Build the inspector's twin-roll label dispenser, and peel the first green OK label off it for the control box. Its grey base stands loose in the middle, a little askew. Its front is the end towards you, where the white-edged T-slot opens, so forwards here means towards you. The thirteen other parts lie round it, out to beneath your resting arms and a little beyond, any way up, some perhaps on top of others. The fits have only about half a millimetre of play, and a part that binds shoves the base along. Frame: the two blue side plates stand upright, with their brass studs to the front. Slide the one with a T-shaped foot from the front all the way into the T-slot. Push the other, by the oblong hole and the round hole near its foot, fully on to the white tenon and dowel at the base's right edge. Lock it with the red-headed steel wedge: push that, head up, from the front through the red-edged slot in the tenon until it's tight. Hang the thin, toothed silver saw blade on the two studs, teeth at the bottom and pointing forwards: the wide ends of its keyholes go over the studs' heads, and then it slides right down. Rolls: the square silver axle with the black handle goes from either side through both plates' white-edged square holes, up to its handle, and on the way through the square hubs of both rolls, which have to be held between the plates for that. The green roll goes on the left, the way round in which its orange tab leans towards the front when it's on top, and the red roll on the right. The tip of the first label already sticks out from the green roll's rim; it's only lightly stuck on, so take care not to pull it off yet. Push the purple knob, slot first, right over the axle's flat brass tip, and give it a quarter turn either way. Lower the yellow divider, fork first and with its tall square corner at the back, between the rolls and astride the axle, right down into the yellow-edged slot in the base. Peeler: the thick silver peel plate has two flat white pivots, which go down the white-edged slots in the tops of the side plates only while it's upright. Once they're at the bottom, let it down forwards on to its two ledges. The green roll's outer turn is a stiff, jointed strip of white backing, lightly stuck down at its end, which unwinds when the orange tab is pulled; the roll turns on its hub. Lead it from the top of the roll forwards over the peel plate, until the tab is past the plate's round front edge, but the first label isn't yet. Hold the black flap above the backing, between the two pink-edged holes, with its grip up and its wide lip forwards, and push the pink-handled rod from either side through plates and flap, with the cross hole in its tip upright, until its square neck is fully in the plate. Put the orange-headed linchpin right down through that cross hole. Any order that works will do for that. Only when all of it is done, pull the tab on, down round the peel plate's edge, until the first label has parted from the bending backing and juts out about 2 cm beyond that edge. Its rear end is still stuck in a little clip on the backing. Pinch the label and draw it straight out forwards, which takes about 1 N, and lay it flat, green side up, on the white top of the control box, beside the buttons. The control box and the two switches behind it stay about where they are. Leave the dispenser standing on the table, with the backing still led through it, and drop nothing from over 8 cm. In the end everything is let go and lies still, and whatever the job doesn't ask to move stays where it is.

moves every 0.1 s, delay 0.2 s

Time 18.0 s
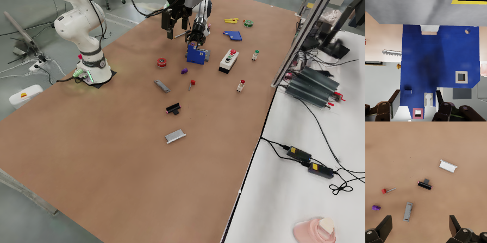C553 R504605429503600496445499417088e396548486 L528687539479522405598502479055e546579671

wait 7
L500498501
L500498501
L500497502501500499490
L500497502
L500497502
L499497502
L499497502
L499497502
L499498502
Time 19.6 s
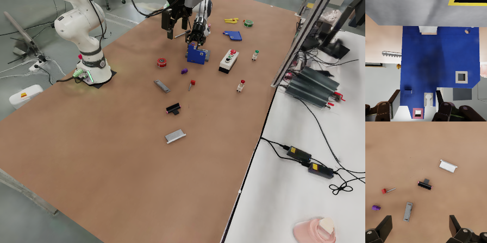C553 R504605429503600496445499417088e396548486 L528687539479523405598501479055e546579671

L499499502
L499499502
L499500502
L500500502
L500500502
hold
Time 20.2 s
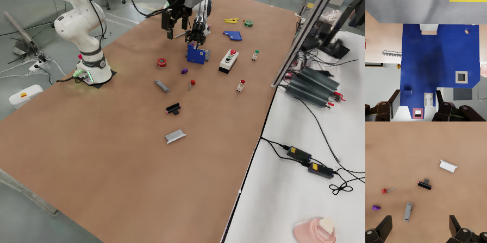C553 R504605429503600496445499417088e396548486 L528687539479523405598501479055e546578671

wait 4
L501500500
L501501500
L501501501
L501501501
L501501502
L501501502
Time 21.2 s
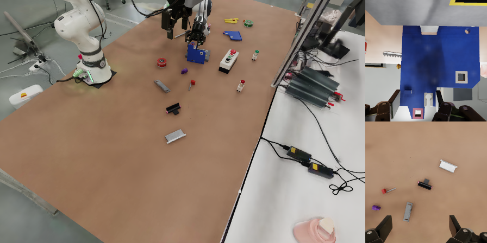C553 R504605429503600496445499417088e396548486 L528687540479524405598501479055e546578672

L501500502
L500499502
L500498502
L500498502
L501498502
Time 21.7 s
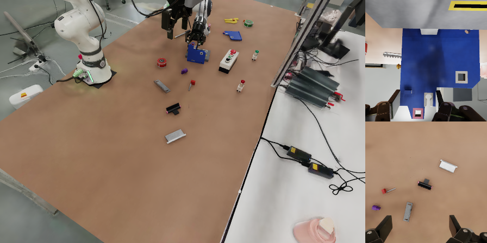C553 R504605429503600496445499417088e396548486 L528687540479524405598501479055e546578672

L501498502
L501498502
L501499502
L501499503500500500490
L501499503
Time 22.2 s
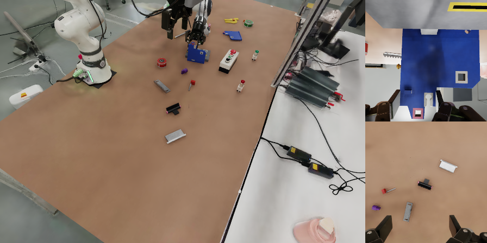C553 R504605429503600496445499417088e396548486 L528687541479524405598501479055e546577672

L501499503
L501499503
L501499502
L501499502
hold
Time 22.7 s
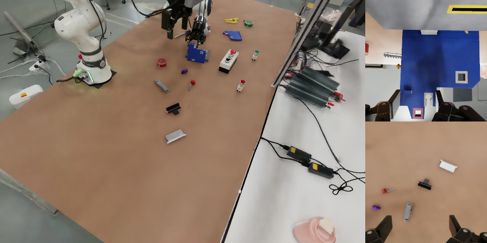C553 R504605429503600496445499417088e396548486 L529687542479525405598501479055e546577673

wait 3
L501499501
L501499502
L501499503
L501499503
L501500503
L501500503
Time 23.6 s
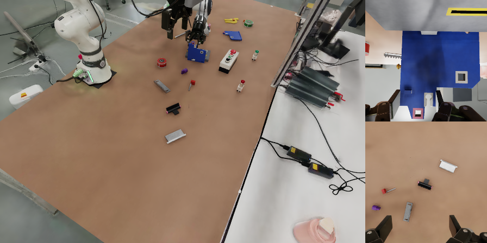C553 R504605429503600496445499417088e396548486 L529687543479525405598501479055e546576673

L501500503
L500500503
L500500503499500500490
L500499503
L500499503
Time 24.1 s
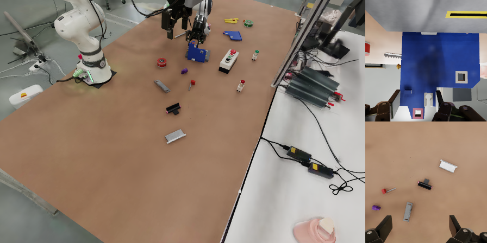C553 R504605429503600496445499417088e396548486 L529687544480524405598501479055e546576674

L501499503
L501499503
L501500503
L501500503
L500500503
